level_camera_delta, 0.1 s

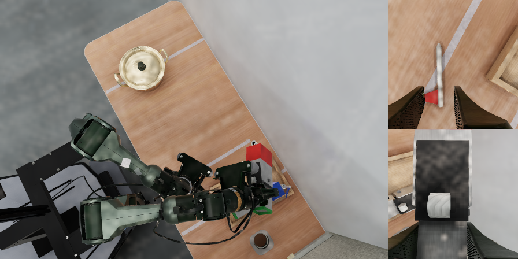R 181 837 -9, 64 77 9, 75 -64 15, 42. L -12 1028 39, 18 97 19, 86 -6 -50, 31. Camera 1102, 0 98 20, 100 0 0

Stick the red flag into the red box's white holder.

R500500500500500500458 L504528508502498504499
